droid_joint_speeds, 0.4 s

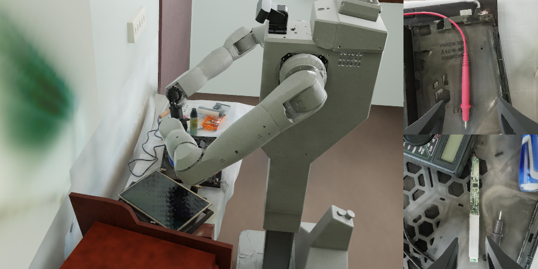R joints -55 -56 85 93 -7 -5 64, 483 -207 75, -21 37 -91, 91 41 -5, 27. L joints 58 28 -92 -90 -10 -30 86, 409 -9 75, -42 3 -91, 6 100 1, 52. Camera 147 1574 1339, 11 -82 -56, -99 -13 0

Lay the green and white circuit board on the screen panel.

[0.03, 0.04, 0.01, -0.02, 0.01, -0.03, -0.05, 0.68, -0.03, -0.02, -0.03, 0.01, -0.05, -0.01, -0.02, 0.59]
